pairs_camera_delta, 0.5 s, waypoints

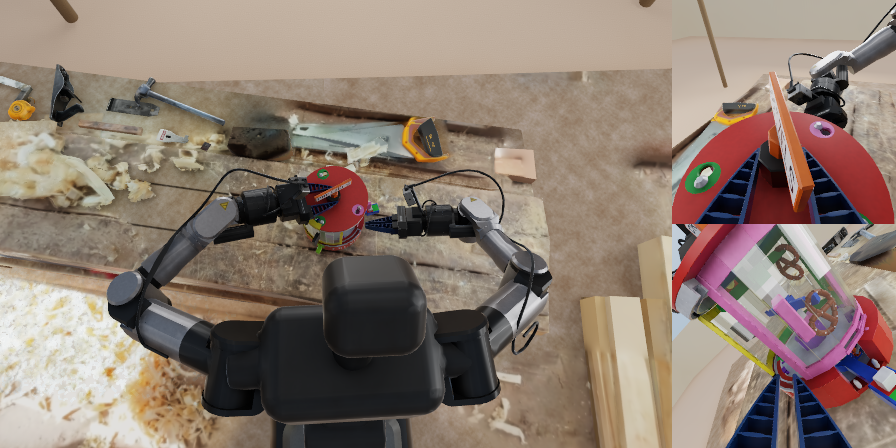R 96 4 1246, -99 5 12, 8 -51 85, 12. L -13 -72 1127, 93 -19 32, 29 91 -29, 37. Camera 1271, 1 -30 -95

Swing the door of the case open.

R: position x=+0 y=-3 z=+5 rotation rx=-3.5 ry=-0.8 rz=-1.7 grip=+1 | L: position x=+0 y=+0 z=+0 rotation rx=+0.0 ry=+0.1 rz=+0.0 grip=-11
